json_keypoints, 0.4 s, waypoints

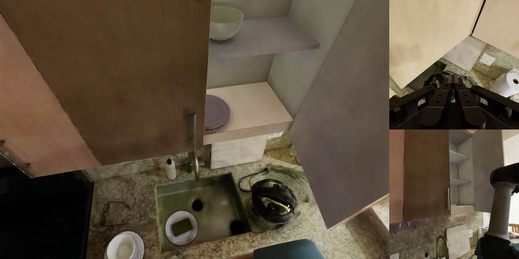R 299 -601 878, 71 23 -66, 44 -88 16, 1. Camera 147 5 1455, 63 -16 -76, -24 -97 0
{"arm": {"points": [213.8, -629.3, 957.7, 294.9, -592.2, 876.7, 304.0, -610.8, 880.1]}}

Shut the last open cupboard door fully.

{"arm": {"points": [335.5, -605.0, 924.7, 412.3, -540.9, 857.5, 424.8, -556.8, 859.8]}}
